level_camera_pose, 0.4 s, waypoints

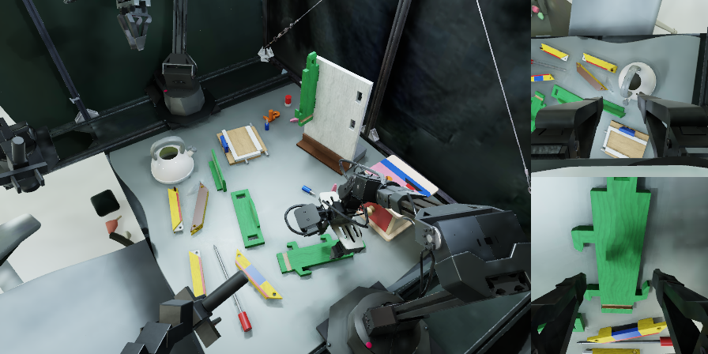R 141 743 424, -25 97 -6, 27 1 -96, 61. L -312 429 787, -8 87 -48, -57 35 74, 34. Camera 794, -1 76 65, 100 1 0
R535686356475597494527501404061 L422607447492587452443535574034

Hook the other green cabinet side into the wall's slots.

R534688356474596490525497403062 L421608445491587452446536576034
